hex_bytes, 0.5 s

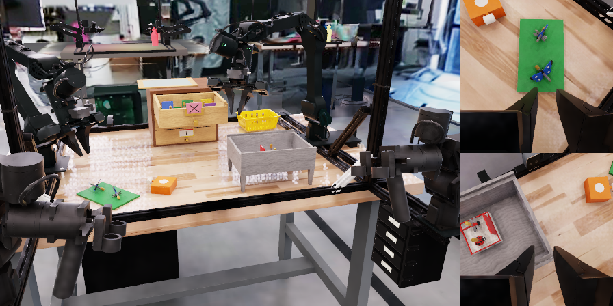R 16 309 1147, -13 88 -45, -97 -3 23, 16. L -397 390 1028, 38 89 -26, -55 0 -83, 18. Camera 503, 0 36 93, 100 0 0

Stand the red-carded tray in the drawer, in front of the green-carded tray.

88C5FC9759658005C4CB4800800800800800800C7B
